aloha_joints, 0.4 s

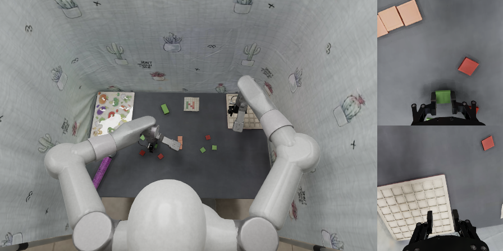R joints 92 30 -117 -51 -15 -59 52, 541 -277 142, 0 0 -100, 15 99 0, 33. L joints -74 31 106 -83 -8 34 -58, 408 142 27, 0 1 -100, -95 30 0, 23. Camera 64 -27 1223, 36 -1 -93, 0 -100 1
[-1.296, 0.540, 1.857, -1.454, -0.133, 0.597, -1.020, 0.32, 1.611, 0.531, -2.037, -0.894, -0.254, -1.028, 0.913, 0.47]

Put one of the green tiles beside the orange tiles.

[-1.291, 0.396, 1.796, -1.340, -0.191, 0.734, -1.039, 0.18, 1.611, 0.531, -2.037, -0.894, -0.254, -1.028, 0.913, 0.48]
